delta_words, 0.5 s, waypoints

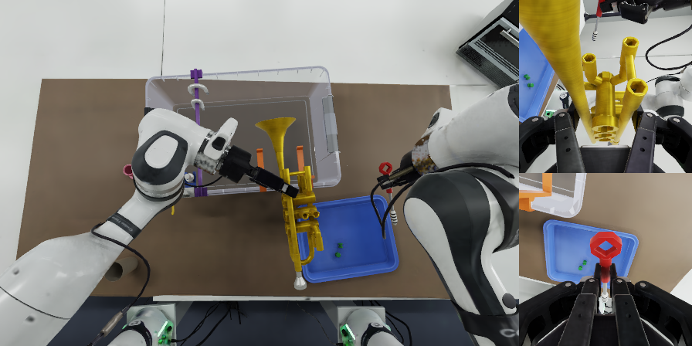R 320 574 53, 5 99 -15, 95 0 32, 12. L 76 554 30, 89 15 -43, 10 -99 -12, 57. Camera 891, 1 99 13, 100 -1 0

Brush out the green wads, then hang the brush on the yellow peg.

R tipaway 0 close 12 L left 49 up 14 away 54 tipnear 26 ccw 13 tipright 4 close 41
